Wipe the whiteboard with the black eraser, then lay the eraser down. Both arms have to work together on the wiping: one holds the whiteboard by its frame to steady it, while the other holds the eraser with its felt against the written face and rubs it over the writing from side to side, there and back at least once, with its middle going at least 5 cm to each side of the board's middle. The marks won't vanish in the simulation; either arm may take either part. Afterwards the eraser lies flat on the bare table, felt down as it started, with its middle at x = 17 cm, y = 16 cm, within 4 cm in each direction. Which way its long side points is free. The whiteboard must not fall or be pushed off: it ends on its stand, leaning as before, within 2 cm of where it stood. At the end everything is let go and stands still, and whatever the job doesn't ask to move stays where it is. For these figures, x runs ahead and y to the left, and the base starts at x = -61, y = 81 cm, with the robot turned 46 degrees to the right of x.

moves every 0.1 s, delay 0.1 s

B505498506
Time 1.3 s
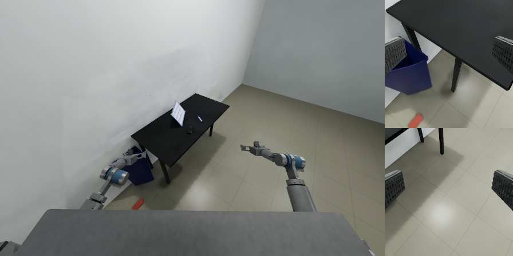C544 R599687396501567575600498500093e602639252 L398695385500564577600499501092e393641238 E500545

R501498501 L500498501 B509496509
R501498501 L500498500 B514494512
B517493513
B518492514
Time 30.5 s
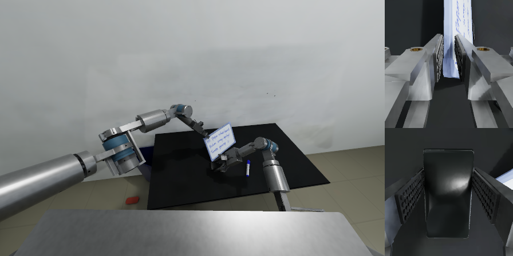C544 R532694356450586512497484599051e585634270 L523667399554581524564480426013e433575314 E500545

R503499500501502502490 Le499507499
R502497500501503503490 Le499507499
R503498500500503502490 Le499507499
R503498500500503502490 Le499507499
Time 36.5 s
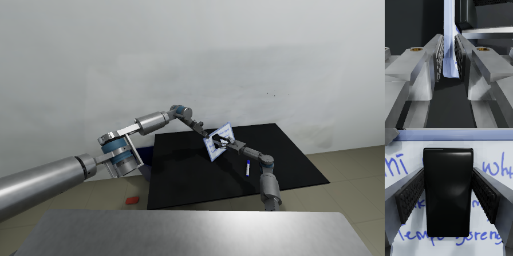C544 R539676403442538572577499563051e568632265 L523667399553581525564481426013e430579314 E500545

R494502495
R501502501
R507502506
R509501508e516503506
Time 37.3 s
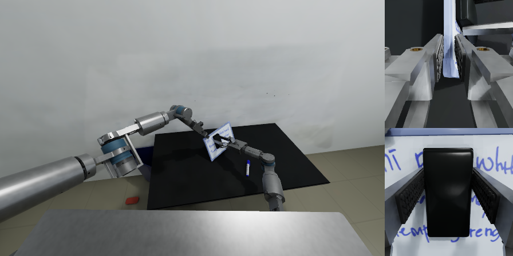C544 R541677405440539570576500565051e575633267 L522667399553581525565481426013e430580314 E500545

R509501507
R509501507
R510501509
R511500510
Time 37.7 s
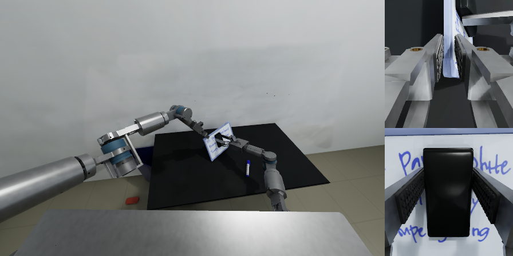C544 R545677408440539570576500565051e578632271 L522667399553581525565481426013e430580314 E500545

R511500510
R511500509
R511501509
R512501509
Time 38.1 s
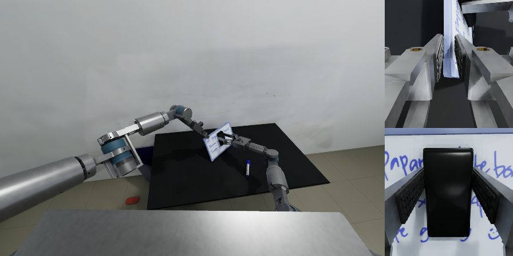C544 R550677412440539570576500565051e581630275 L522667399553581525565481426013e430580314 E500545

R509500507
R508500507
R510501508
R512501509
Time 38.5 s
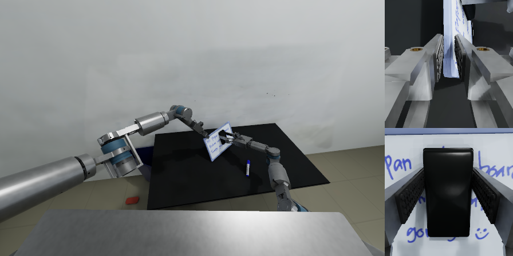C544 R553677416440539570576500565051e585628279 L523667399553581525565480427013e430580314 E500545

R511500510
R511500510
R511500509
R512500509
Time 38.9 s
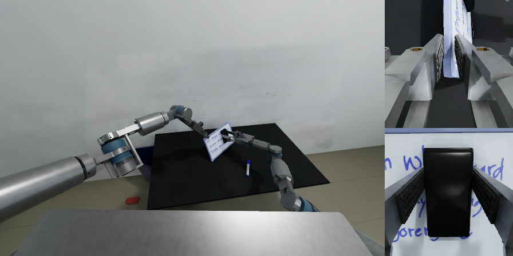C544 R558677419440539570576500565051e589626283 L523667399553581525565480427013e430580314 E500545

R509500507
R506500505
R504501504
R498501499
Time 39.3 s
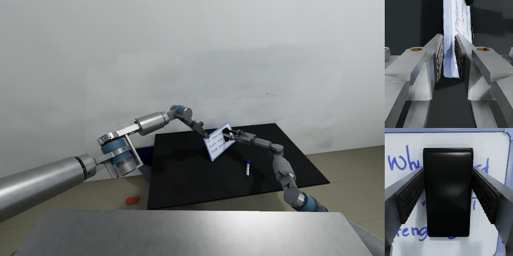C544 R561677422440539570576500565051e591624286 L523667398553581525565480426013e430580314 E500545

R492500494
R489501491
R488502490
R488502490
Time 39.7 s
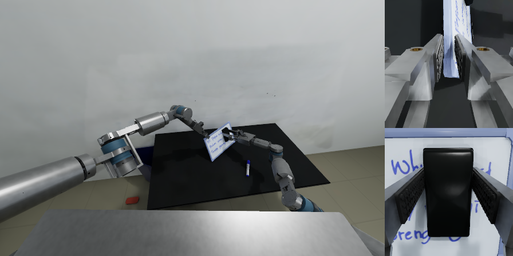C544 R560676421441539571577499564051e589625284 L523667398553581525564481426013e430580314 E500545

R488502490
R488502490
R491502493
R491502492
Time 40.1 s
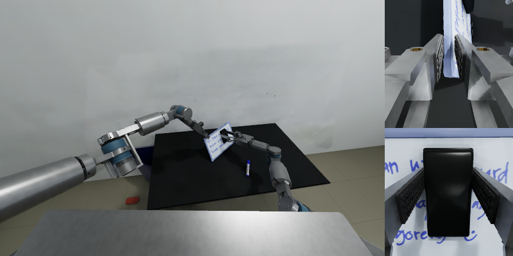C544 R556676417442539571577499564051e585628279 L523667398553581525565480426013e430580314 E500545

R489501491 L500501500
R487502490
R488502490
R488502490
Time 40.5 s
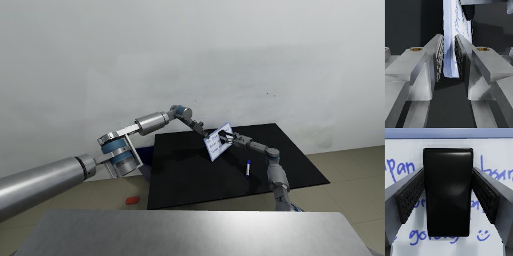C544 R552676414442539571577499564051e582630276 L523667398553581525565480426013e430580314 E500545

R488502490
R488502490 L501500500
R490502492
R490502492
